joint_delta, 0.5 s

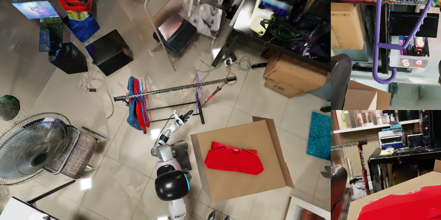R joints 17 -63 0 22 93 -18 87, 224 -274 228, 60 76 26, 80 -58 -14, 72. L joints 16 4 40 -4 -99 16 -4, 242 353 67, 88 46 -8, 6 5 100, 62. Camera 18 209 1222, 4 18 -98, 97 -23 0

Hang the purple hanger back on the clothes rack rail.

R500500500500500500500501 L538492553484485591487501
